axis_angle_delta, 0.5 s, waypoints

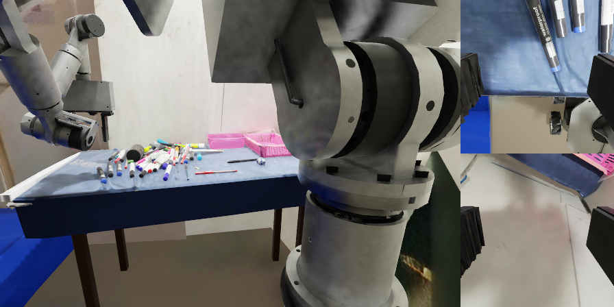R 475 -403 391, 21 -14 -97, 90 42 14, 72. L 348 451 140, 0 3 -100, 0 -100 -3, 72. Camera -395 190 265, 94 -22 -26, -22 -97 0

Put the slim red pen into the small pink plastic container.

right position: 7.9 6.8 -2.5; rotation: -0.39 0.21 0.90 33.8
left position: 0.0 -0.2 -0.1
